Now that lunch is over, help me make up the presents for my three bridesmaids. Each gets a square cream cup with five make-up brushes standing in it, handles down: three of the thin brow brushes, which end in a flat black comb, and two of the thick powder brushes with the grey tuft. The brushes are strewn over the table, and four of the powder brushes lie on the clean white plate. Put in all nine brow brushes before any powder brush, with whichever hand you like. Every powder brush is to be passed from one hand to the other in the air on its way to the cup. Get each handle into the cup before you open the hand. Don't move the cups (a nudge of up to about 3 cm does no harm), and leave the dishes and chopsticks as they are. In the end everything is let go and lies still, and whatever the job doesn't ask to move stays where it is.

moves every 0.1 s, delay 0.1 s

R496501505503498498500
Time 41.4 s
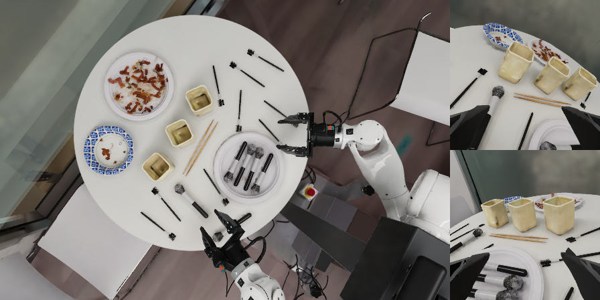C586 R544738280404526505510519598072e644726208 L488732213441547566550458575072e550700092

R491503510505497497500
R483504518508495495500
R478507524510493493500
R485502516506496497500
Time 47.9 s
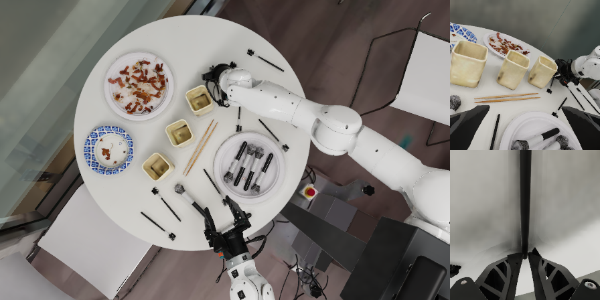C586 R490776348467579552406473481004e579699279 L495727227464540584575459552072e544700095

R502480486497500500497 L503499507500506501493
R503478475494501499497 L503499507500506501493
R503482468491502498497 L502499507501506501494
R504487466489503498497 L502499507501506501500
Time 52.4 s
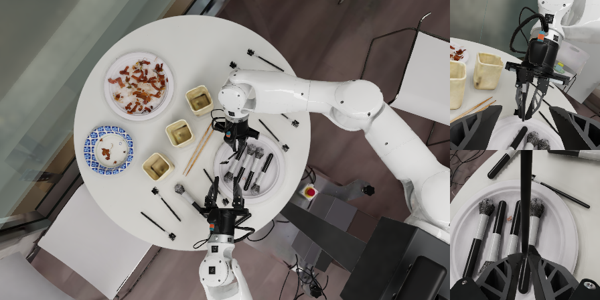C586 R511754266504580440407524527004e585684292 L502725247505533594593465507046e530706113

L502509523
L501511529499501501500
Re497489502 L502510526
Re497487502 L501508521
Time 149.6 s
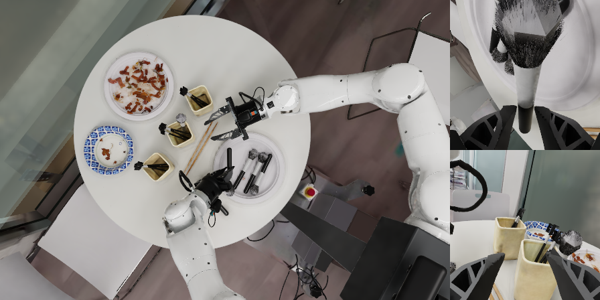C586 R489736279409513460458476587041e614683302 L504755253552561561426567495017e504660163

R515497480511493509500e510505499 L489484496501483493490
R513496480511493510500e509506499 L489484496501483493490
R511494482510493510500 L490485496501483492490
R510495481510493510500 L489485497501483492490e498498471
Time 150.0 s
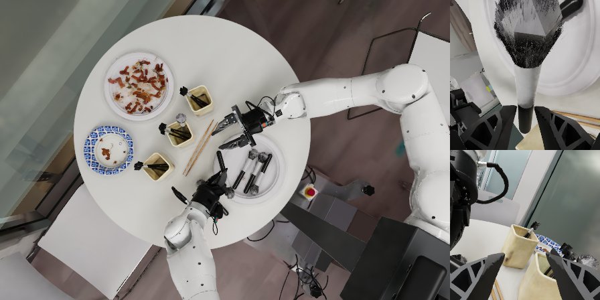C586 R494734271413507452454456577041e616684302 L499750251540556573437575477017e502658152

R509496482511493510500 L488486497501484493490
R508497482511493510500 L489485497502484493490
R507495484511493511500 L489485496502483493490
R506497484511493510500 L488485496501483493490
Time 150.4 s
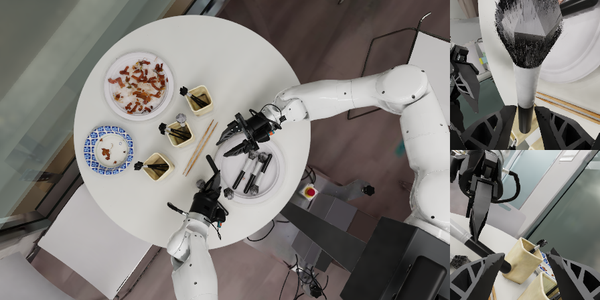C586 R498732264417502444456436563041e617685302 L493746248525552582453580464017e502657142

R504498486511494510500e501510497 L489485497501484493490
R504497486511493510500e501511496 L488484497502483493490
R503497488510493510500 L488485496502483493490
R502497490511494511500 L489485496501484493490
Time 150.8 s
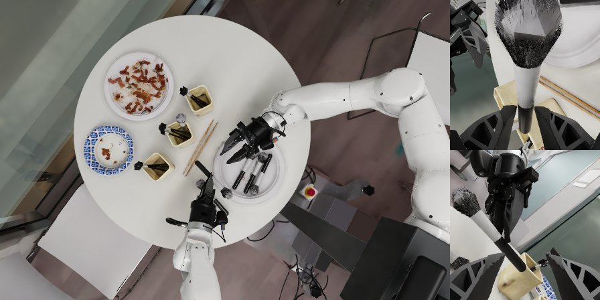C586 R500731258424499435461421547041e616688301 L487741245509549586472585454017e504655133

R502498489511494511500 L489484497501484493490
R502498490510493510500 L489484498502483493490
R500499492510494508500 L492486498502485494490
R499500497507497505500 L496490499501491496490
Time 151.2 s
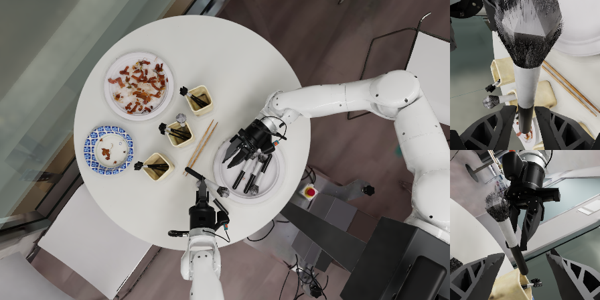C586 R501730253431499428470410530041e614690300 L482737243492549587493587451017e505654127

R499499496505497505500 L496490500501492497490
R500499495506497506500 L495490500501491496490
R500499496505497505500 L497491501501493497490e502503492
R499500496503498503500 L498493501501495498490e502504494
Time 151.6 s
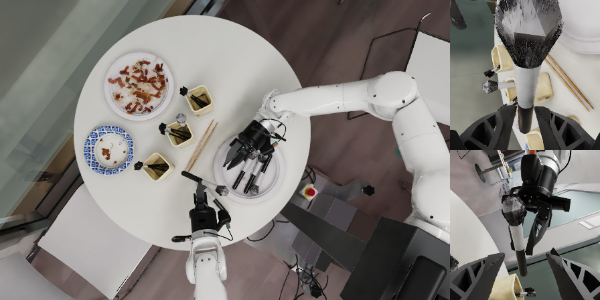C586 R501730251434500425476405522041e613691299 L480735242485549586503587450017e506654124

R498500495503499502500 L500495501501496498490
R498500495503499502500 L499496501501496499490
R499499494502498502500 L499496501501497499490
R498498497 L500496501
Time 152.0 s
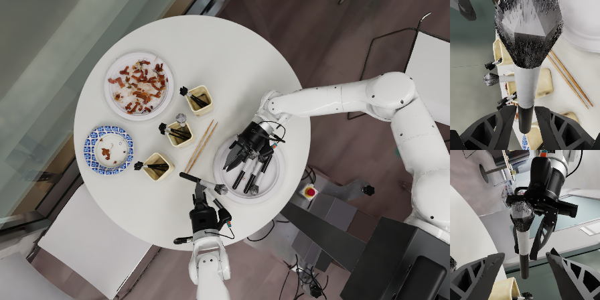C586 R501730249436500424478404518041e612691299 L479734242481549585507587451017e507655123

L500496501
L500497502
L500497502
L500497502
L500497501
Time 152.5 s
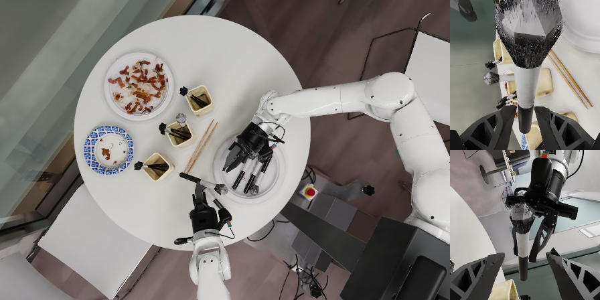C586 R500730249436500423478404518041e611691299 L479734242481549585508587451017e507655122

L500498501
hold
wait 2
R495500494
R490500487
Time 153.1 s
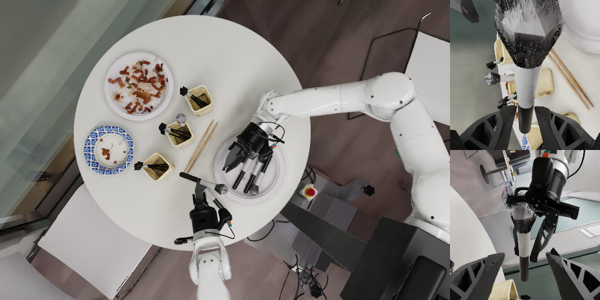C586 R499730248436500423478404518041e610692298 L479734242481549585508587452017e507655122

R484500480
R480500476
R482501478
R486501483501500500500
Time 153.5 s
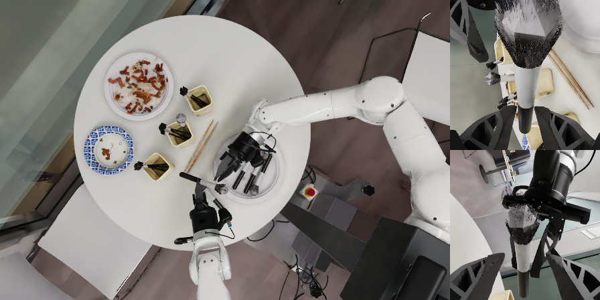C586 R492729239436500423479404518041e605693297 L479734242481549585508587452017e507655122

R491502489501501500492
R495500493500500500492
R499501496499500500462
R500501498500500500465
